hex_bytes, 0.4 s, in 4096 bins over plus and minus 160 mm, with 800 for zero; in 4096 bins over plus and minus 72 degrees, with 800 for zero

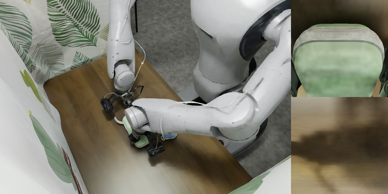R -103 861 555, 0 100 0, -52 0 85, 120. L -26 859 365, -2 100 3, -87 0 -49, 83. Camera 873, -1 82 57, 100 1 0

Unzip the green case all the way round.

79C73A7FD7FE80574F0008008008007FC8017FD7FD
